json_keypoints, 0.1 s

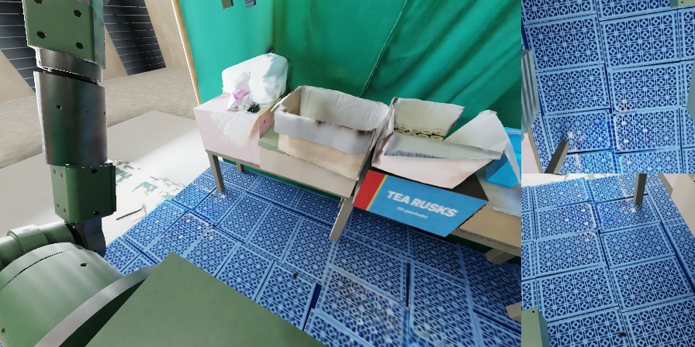R 478 -192 485, 23 80 -55, 96 -28 0, 86. L 539 285 622, 3 -14 -99, -98 19 -5, 58. Base. Head 29 40. Camera 131 30 583, 67 37 -65, 46 -89 -3
{"right": {"points": [449.7, -287.6, 550.7, 427.0, -176.6, 484.7, 528.7, -206.4, 484.6]}, "left": {"points": [536.3, 301.7, 740.9, 501.4, 292.5, 620.1, 577.4, 277.6, 624.2]}, "base": [0.0, 0.0, 0.000], "head": [0.498, 0.699]}

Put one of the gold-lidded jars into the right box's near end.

{"right": {"points": [449.8, -287.9, 550.5, 427.1, -176.9, 484.5, 528.7, -206.6, 484.4]}, "left": {"points": [536.1, 301.6, 741.1, 502.1, 292.2, 620.2, 576.5, 277.7, 624.3]}, "base": [8.1, -6.2, 0.000]}
